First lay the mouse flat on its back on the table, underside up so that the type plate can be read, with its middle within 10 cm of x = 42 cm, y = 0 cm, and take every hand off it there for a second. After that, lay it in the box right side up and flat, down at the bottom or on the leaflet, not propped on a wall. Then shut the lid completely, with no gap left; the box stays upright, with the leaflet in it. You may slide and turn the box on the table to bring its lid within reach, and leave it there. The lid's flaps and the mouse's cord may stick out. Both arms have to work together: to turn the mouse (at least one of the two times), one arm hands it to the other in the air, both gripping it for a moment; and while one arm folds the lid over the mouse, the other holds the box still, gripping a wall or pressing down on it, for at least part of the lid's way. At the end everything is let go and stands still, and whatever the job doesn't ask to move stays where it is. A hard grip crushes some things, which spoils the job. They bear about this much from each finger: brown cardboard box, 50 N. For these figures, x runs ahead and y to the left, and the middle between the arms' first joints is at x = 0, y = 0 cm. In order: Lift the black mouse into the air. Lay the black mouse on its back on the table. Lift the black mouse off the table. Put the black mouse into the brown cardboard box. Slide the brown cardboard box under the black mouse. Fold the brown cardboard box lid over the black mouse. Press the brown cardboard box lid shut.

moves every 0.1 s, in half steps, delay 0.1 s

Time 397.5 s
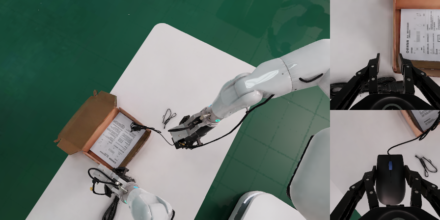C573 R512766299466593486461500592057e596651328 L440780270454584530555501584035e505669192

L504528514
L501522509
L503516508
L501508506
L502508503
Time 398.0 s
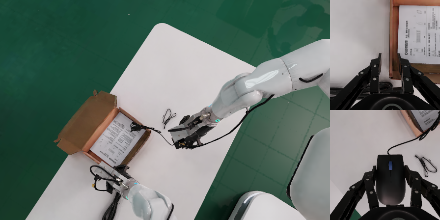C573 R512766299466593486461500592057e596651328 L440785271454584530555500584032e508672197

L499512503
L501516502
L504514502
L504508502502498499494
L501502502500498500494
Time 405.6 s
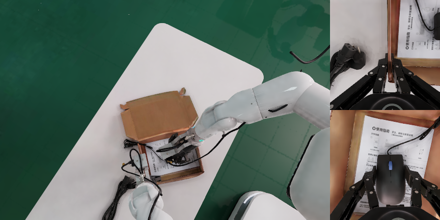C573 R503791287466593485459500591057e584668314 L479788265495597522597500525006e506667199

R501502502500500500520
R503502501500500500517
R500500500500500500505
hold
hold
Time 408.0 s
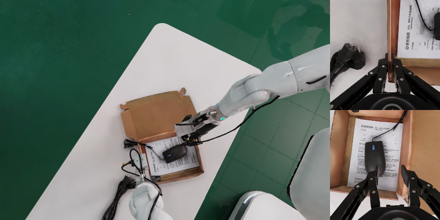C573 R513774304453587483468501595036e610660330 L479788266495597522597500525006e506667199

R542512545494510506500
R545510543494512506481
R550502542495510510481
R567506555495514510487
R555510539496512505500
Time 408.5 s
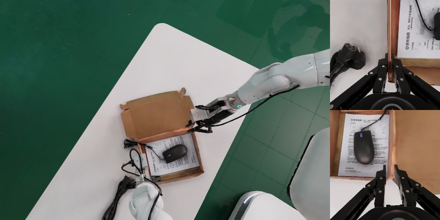C573 R524774315444581483474502597016e630662332 L479788266495597522597500525006e506667199

R555508532493512504491
R557496531493510511491
R577502544490518511495
R567516529492514503500
R561536526492516503496
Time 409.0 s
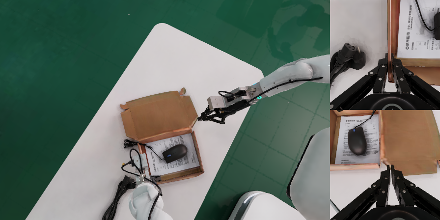C573 R536773324436575485484506598003e647665329 L479788266495597522597500525006e506667199

R549536533492518510500
R552542527490516504500
R540566508488514500500
R507566512492514505500
R503568512490514504500
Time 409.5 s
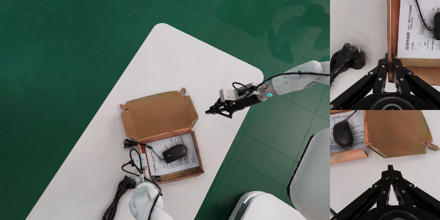C573 R541781334428569491495508600000e653674323 L479788266495597522597500525006e506667199

R482556494490510504500
R459540495493508504500
R440518488495504503500
R431500484
R436474495499494503500
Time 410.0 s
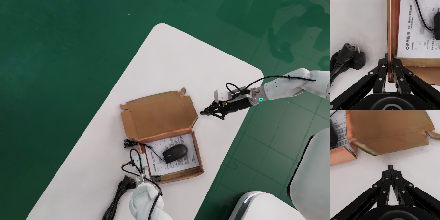C573 R534791333427568492501513599000e645683319 L479788266495597522597500525006e506667199

R445456506502490503500
R460434515502488503500
R471420513501484502500
R480440513501488502500
R482436509504488502500
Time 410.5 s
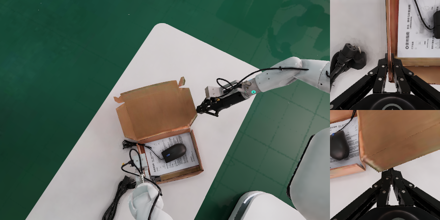C573 R527779334428568484490513599000e639677325 L478788266494597522597500525007e506667199

R493430493502482499500
R493440497503486501500
R490440495503488501500
R498438471502484499500
R493448478501486502500
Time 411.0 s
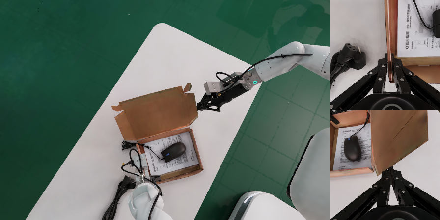C573 R527766329433570475477513597000e637669329 L478788266494597522597500525007e506667199

R493454474503488501500
R497458453503486498500
R495462461504488502500
R494468464506488501500 Le498490504
R503478448506486499500 Le498490504
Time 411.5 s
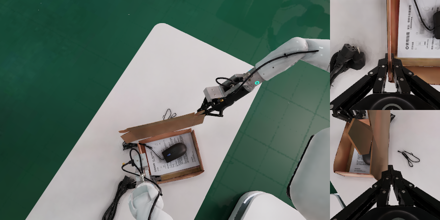C573 R527758320437571470468511594000e638663332 L479788266495597522597499524006e506667200

R499480461504488500500 L493498497
R498488478504492500500 L496500498498500501521
R500494474506492499500 L498502497500500500521
R496494467504492500500 L501480494500500500515
R495496477503494501500 L500458488
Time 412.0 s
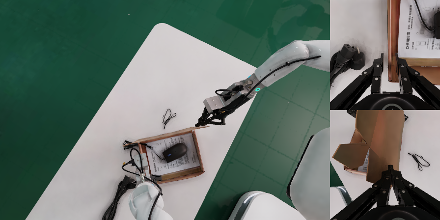C573 R527755309440573467459508591000e638660332 L480787266495597522597499524026e505665198

R497500483502494499500 L489448467
R497500480502494499500 L480448449
R496500482 L478458445
R495502477502494499500 L476464442498498501507
R496506474503492498500 L480466437500498500506
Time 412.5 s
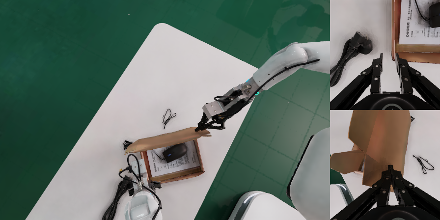C573 R527756306442574466456507589000e637661333 L478775257495597522597500523028e500659187

R496504474503492501500e489512497 L479472440
R494510464503488501500e483518496 L479474440499498498521
R497520450503484498500 L482472441499498498521
R494526438503480498500 L480470437500498500534
R491526440503480498500 L480470437500498500524
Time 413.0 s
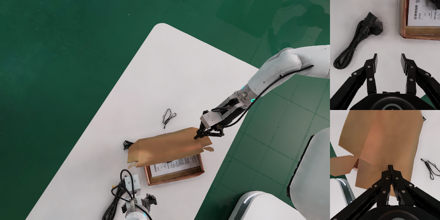C573 R526759297447576462446504584000e632663332 L473768243495597522597500523058e497654175

R489534444505484497500 L483476447500498500524
R487538452505488497500 L488484465500498500514
R487526463503492501500 L495492480500498500508
R489522471503494501500 L498496489
R495526477 L501498494
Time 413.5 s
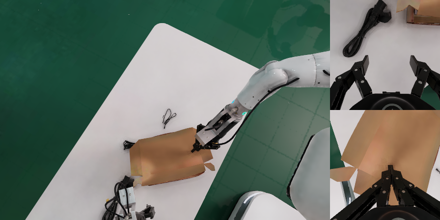C573 R524767288452578461439502579000e624667331 L471764235494597522597500524083e497652167

R496522474501496497500
R496518479501496497500
R495514484
R495510489
R496510490502498499500
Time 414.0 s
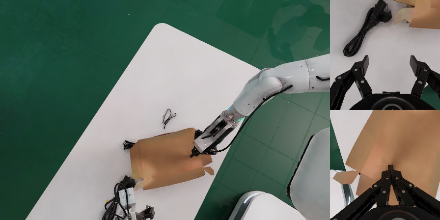C573 R523771283454579460437502577000e621669329 L471764235494597522597500524083e497651166

R498512489
R495510489
R495508492503498501500
R500508496
R500502496
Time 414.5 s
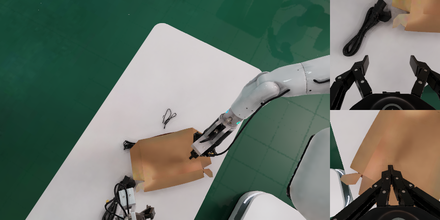C573 R523774282455581461436501577000e619670329 L471764235494597522597500524083e497651166

hold
hold
hold
R499506498
R499512498
R502510499
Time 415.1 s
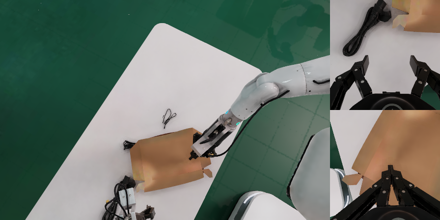C573 R522775282455580461435501576000e619670329 L471764235494597522597500524083e497651166

R501510497
R499512498
R500508500
R502508499
R500512500
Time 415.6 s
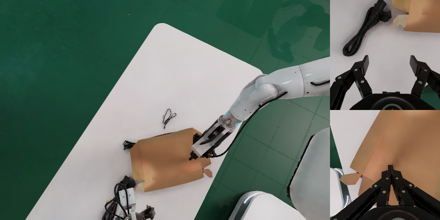C573 R523777282455580461435501576000e619672328 L471764235494597522597500524083e497651166

R499516498
R499516498
R498514497
R500500500
R500500500
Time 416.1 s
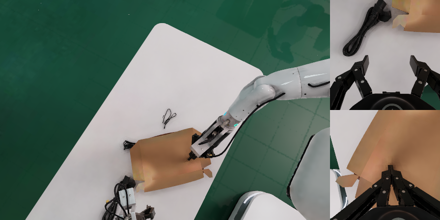C573 R521779282454580461436501577000e618673327 L471764235494597522597500524083e497651166

hold
hold
R503476501
R503452501
R512438530502500503521
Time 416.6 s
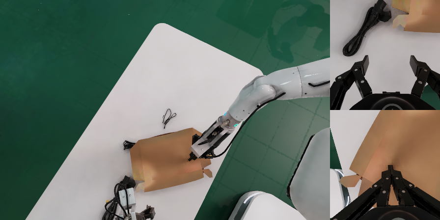C573 R522775280456580460436502576000e619671328 L471764235494597522597500524083e497651166

R525440560502500503521
R536442574500502500540
R535440575500502500535
R532440574502502499540
R534442573502504499540
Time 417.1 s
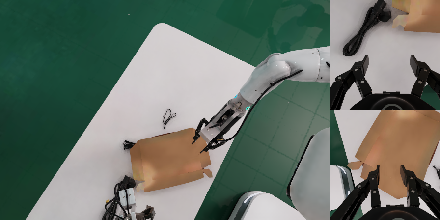C573 R530760294456580460434502575054e627662332 L471764235494597522597500524083e497651166

R519462545501502502528
R507486522501502502513
hold
hold
hold
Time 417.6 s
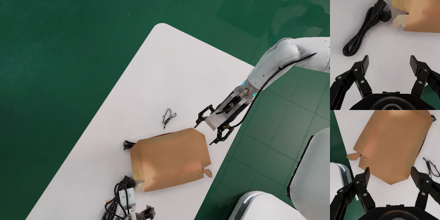C573 R532756300455580461435500576082e630658334 L471764235494597522597500524083e497651166

hold
hold
hold
hold
hold
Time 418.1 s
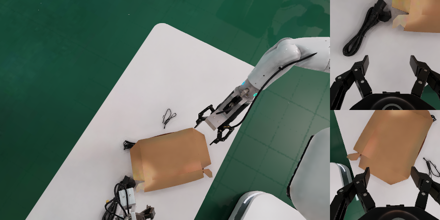C573 R532756300455580461435501576082e630658334 L471764235494597522597500524083e497651166

hold
hold
hold
hold
hold
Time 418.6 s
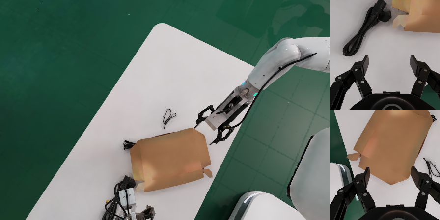C573 R532756300454580461435501576082e630658334 L471764235494597522597500524083e497651166

done
